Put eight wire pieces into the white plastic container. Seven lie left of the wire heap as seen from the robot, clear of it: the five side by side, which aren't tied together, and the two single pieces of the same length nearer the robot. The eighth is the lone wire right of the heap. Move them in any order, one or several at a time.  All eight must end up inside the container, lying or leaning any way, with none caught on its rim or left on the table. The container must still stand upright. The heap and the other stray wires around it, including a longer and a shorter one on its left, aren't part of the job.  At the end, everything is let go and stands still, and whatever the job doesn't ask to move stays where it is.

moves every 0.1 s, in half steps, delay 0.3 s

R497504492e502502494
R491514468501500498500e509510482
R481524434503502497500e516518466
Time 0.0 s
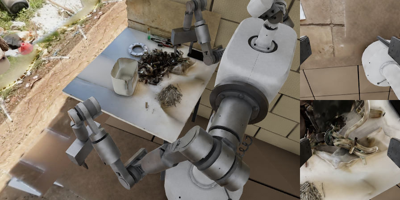C551 R554751550498600500595502530094e590729514 L439750370501600501548498588094e484723338

R475532401e524524451
R476538378e529526445
R479542364499498497500e532526442
R489540362e532522442
R499534370498500499500e530520447
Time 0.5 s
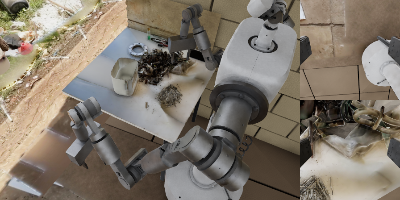C551 R549755534499600502596501528094e593733507 L439750370501600501548498588094e484723338

R504526394496500498500e525514459
R505516435e514508476
R504506474e508504490
R504502495
R504502502
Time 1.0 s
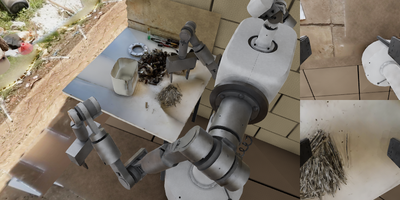C551 R546763504500600501596500528094e600737494 L439750370501600501548498588094e484723338

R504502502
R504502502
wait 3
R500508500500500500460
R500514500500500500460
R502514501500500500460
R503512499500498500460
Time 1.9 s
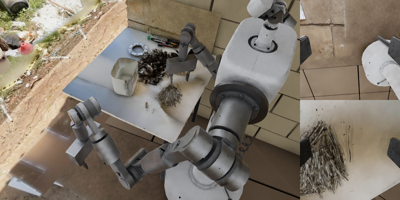C551 R546764501500600501596500528085e601738493 L439750370501600501548498588094e484723338

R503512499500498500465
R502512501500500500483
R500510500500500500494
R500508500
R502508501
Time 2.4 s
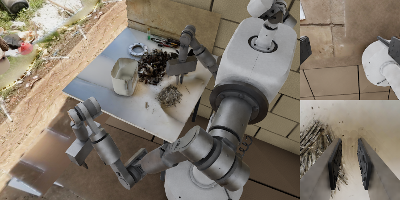C551 R547767501499600501596500529016e603739492 L439750370501600501548498588094e484723338

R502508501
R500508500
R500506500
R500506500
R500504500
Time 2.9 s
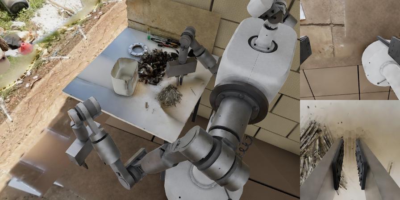C551 R547769501499600501596500529014e605739492 L439750370501600501548498588094e484723338

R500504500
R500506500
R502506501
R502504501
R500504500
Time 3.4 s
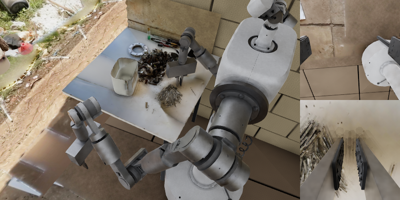C551 R547770501499600501596500529013e605740491 L439750370501600501548498588094e484723338

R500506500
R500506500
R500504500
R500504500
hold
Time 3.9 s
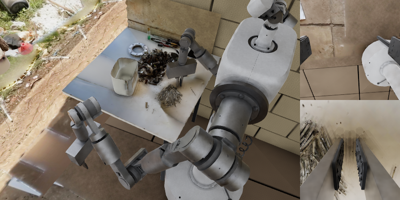C551 R547772501499600501596500529013e606740491 L439750370501600501548498588094e484723338

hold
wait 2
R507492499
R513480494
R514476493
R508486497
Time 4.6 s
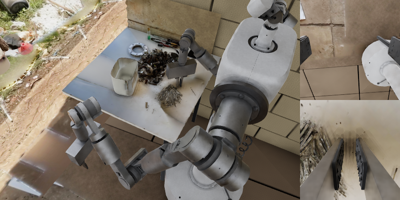C551 R547772501500600501596500529013e607740491 L439750370501600501548498588094e484723338

R513496494500500500505
R522500489500498500505
R526500489
R526500489
R526500489
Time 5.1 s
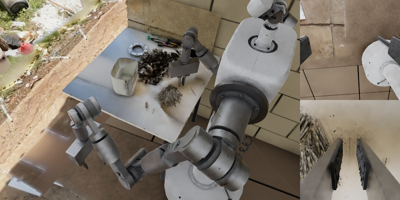C551 R550769499499600501596500529017e607740491 L439750370501600501548498588094e484723338

R524500488
R522500489500498500500
R513500494
R513500494
R516502493
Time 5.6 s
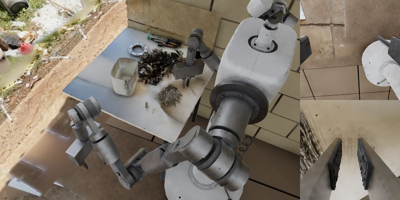C551 R556769496499600501595500530018e612742489 L439750370501600501548498588094e484723338

R516502493
R513502494
R513502494
R513502494
R510502496
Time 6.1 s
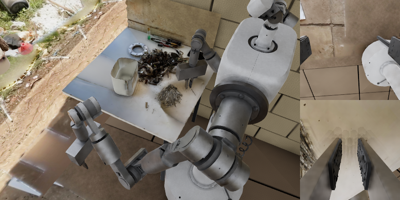C551 R560769494499600501595501531018e615743488 L439750370501600501548498588094e484723338

R509502495
R509500495
R508500497
R507500499
R507502499
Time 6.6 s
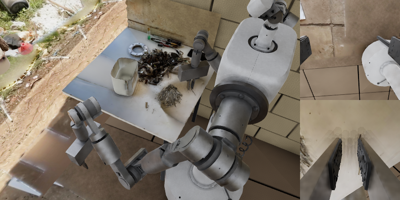C551 R563769493499600501595501531018e618743487 L439750370501600501548498588094e484723338

R506502496
R505500498
R505500498
R503500497
R505500498
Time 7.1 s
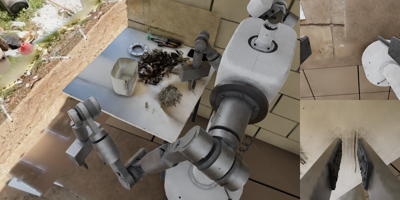C551 R565769493499600501595500531018e619744486 L439750370501600501548498588094e484723338

R505502498
R505502498
R505500498
R505500498
R503500497
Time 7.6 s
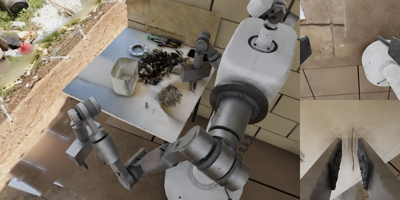C551 R566770492499600500595500531018e620744486 L439750370501600501548498588094e484723338

R503500499
R503500499
hold
hold
hold
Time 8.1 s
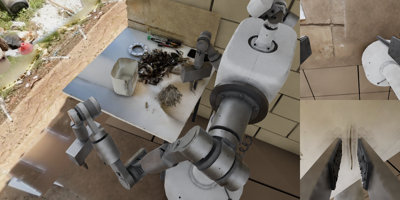C551 R567770491499600501595501531018e621744486 L439750370501600501548498588094e484723338

hold
R500504500
R500506500
R502506501
R502504501
R500504500
R500504500
R500506500
R500506500
R500504500
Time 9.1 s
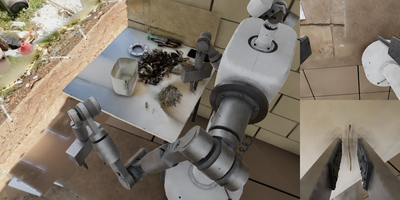C551 R567771491499600501595501531018e623744485 L439750370501600501548498588094e484723338

R502504501
R502506501
R500504500
hold
hold
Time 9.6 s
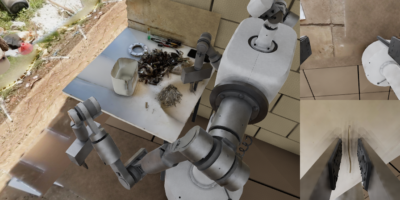C551 R567772492499600501595501531018e624744485 L439750370501600501548498588094e484723338

hold
hold
R499502502
R500504500
hold
R500504500
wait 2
R500502500500500500495
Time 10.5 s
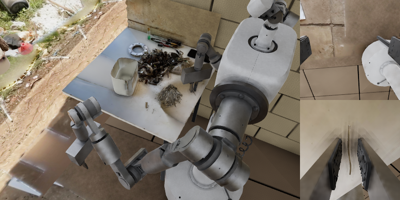C551 R567773492499600501595501531018e624744485 L439750370501600501548498588094e484723338

R500502500500500500495
R500500500500500500495
R500500504500500500495
R501498503500500500495
R502500501500500500495
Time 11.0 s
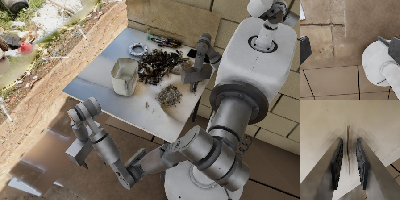C551 R568773492499600501595500531014e625744485 L439750370501600501548498588094e484723338

R500502500500500500495
R500500500500500500495
hold
hold
hold
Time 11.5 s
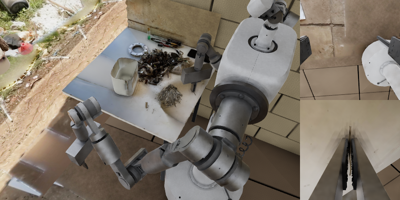C551 R568773492499600500595500531003e625744485 L439750370501600501548498588094e484723338

hold
R500492500
R500482500
R503480499
R500488500e489496491 Le500500500
R500488500
R498490499
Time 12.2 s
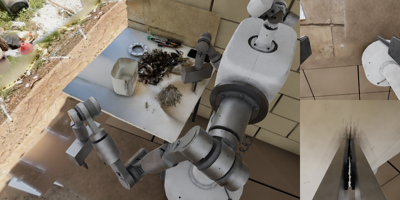C551 R568771492500600500595500530001e624744485 L439750370501600501548498588094e484723338

hold
hold
hold
hold
R488494502499498502500e491498507
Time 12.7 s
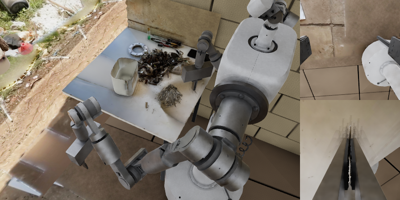C551 R568769491500600500595500531001e620744485 L439750370501600501548498588094e484723338

R452480506501490509500e464494524
R404460513503482519500e432486546
R366436517505474526500e405474565
R342412516507468531500e384458578
R334390515508464533500e372440586
R340374513509464532500e369422589
R350362508511464531500e372406588
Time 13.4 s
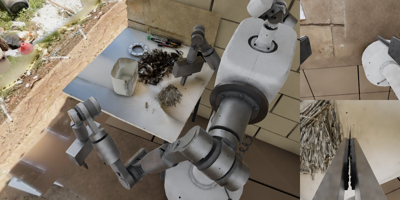C551 R546759493485599501588513545001e605739495 L439750370501600501548498588094e484723338

R371358504513466527500e385398581
R394364500511472522500e401394570
R420382500510478517500e422404555
R444408499507482514500e447424541
R468444498505490509500e471452525
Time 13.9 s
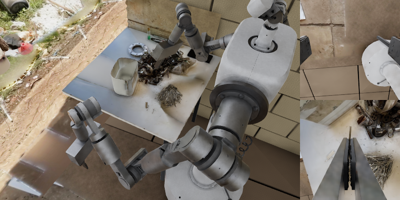C551 R509726495460592500564528572001e575719516 L439750370501600501548498588094e484723338

R488478502e487480510
R497496501
hold
hold
hold
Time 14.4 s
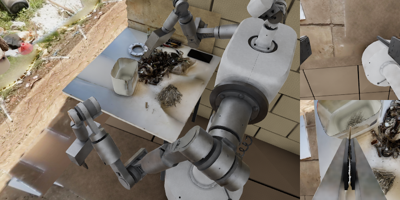C551 R498709495452588500553529580001e564704524 L439750370501600501548498588094e484723338

R496500500e499500497
R480502501496498498500e496498494
R463506500494496498500e494498489
R447512502494494498500e492498482
R435520506495492496500e490498477
R427530509493490495500e488496471
R423542510493490495500e489496469
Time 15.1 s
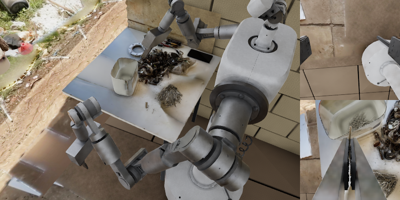C551 R493710495453588497552530580001e563704522 L439750370501600501548498588094e484723338

R423558508494488493500e488496467
R431572506497486492500e486494464
R438586503497484490500e489494463
R449596499500482489500e489494463
R463602491500480489500e490494466
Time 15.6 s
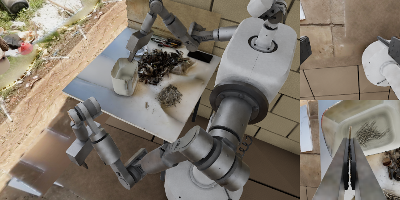C551 R473721498458590488544531584001e561703515 L439750370501600501548498588094e484723338

R474602483500480489500e491496468
R485598479501480492500e495496470
R495590476501480492500e495498474
R503576476501484492500e496498479
R504554480500488494500e498498484
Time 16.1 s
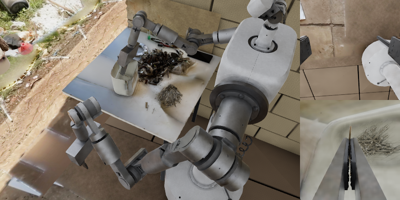C551 R462747497470594482531528591001e558702507 L439750370501600501548498588094e484723338

R503530486501492498500e499500491
R502512494e502502496
hold
hold
hold
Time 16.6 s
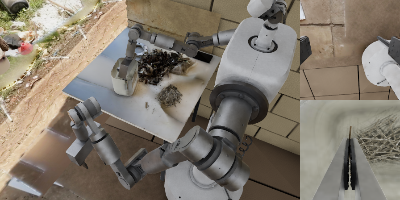C551 R463763492477595480522525594001e558701502 L439750370501600501548498588094e484723338

hold
R500500500500500500540
R498500499500500500540
R500500500500500500524
hold
hold
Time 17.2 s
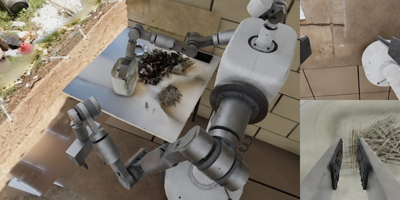C551 R463762492477595480522525594016e558702502 L439750370501600501548498588094e484723338

hold
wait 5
R499486502501494503500e498496506
R500450506505478509500e498494516
R506408507512458513500e495490528
R520378499517440518500e494486541
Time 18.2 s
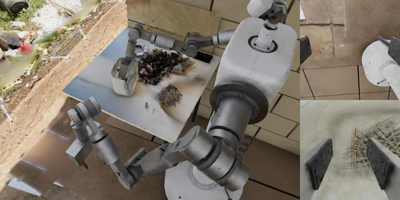C551 R463762492476595480521525595040e557701503 L439750370501600501548498588094e484723338

R543368489522426520500e498486549
R567380484527416518500e499486551
R586404479532412511500e499482551
R593430484532420506500e498482547
R581456492527436502500e502488538
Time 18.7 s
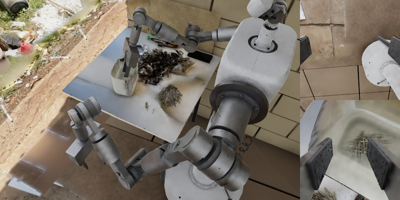C551 R468738491473594480475513596040e557700510 L439750370501600501548498588094e484723338

R553478498517462500500e502492522
R522492500506486500500e501498509
R504498502
hold
hold
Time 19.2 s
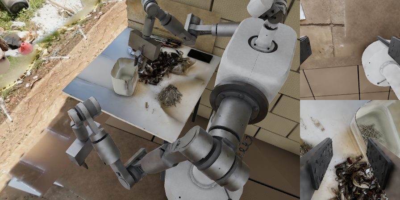C551 R488722487479597488422491562040e557696519 L439750370501600501548498588094e484723338

hold
R500524489503496497500e502510486
R503580460508484490500e508536454
R514642424513468484500e520562413
R532680399516456481500e531576385
R551682391517452479500e540572380
R557650402514456482500e539554393
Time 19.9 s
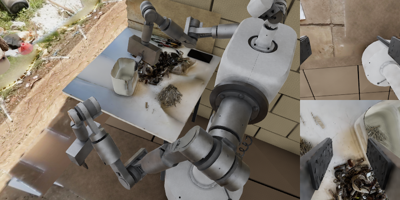C551 R488732483484598491416491553040e558700514 L439750370501600501548498588094e484723338

R542592433509470489500e527532429
R518536471504488495500e512512470
R502506494
hold
hold
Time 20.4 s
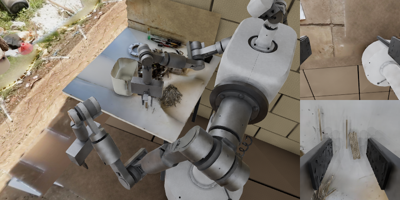C551 R499768460500600499402500520040e566714490 L439750370501600501548498588094e484723338

hold
R499504502500500500491
R497506503500500500491
R497506503
R498506504
R498506504
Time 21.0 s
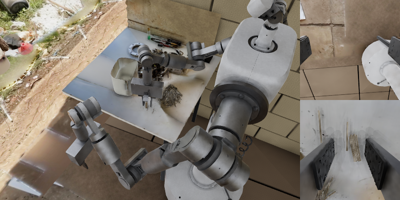C551 R499769460500600500402500520035e566714489 L439750370501600501548498588094e484723338

R498504504e497496514
R498504504e496496516
R497504503
R500504500
R500504500
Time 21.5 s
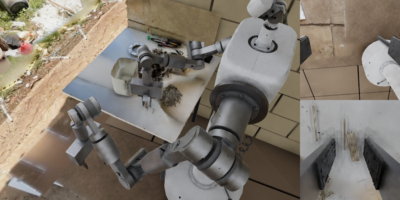C551 R499770461500600500402500520033e566714490 L439750370501600501548498588094e484723338

R500504500
R500504500
R500506500
R500506500
R500506500e497498512
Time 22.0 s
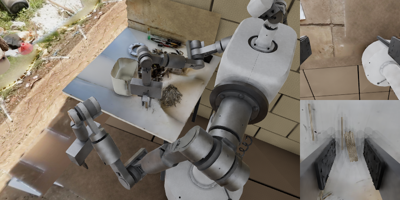C551 R498771462500600500402499520033e566714491 L439750370501600501548498588094e484723338

R500504500e497498514
R502504501
hold
hold
hold
